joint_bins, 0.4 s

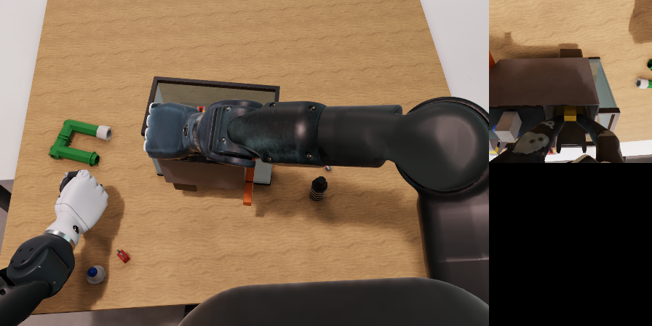R joints -113 -15 106 12 4 4 14, 471 129 230, 37 -6 -93, 17 98 1, 10, tips 11 100 172, 12 132 181, -3 97 122, -22 100 124, -41 101 123. L joints -34 63 -55 -16 84 6 -30, 474 334 76, 59 50 -63, 64 -77 0, 21, tips -10 98 174, -10 139 185, 4 98 123, 23 100 124, 41 103 123. Camera 109 34 886, 45 -2 -89, -5 -100 0

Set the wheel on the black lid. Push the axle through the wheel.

128 128 128 126 128 132 128 82 128 125 129 128 133 129 128 128 128 128 128 128 128 128 128 128 128 128 128 128 128 128 48 128 128 128 128 128 128 128 128 128 128 128 128 128 128 128
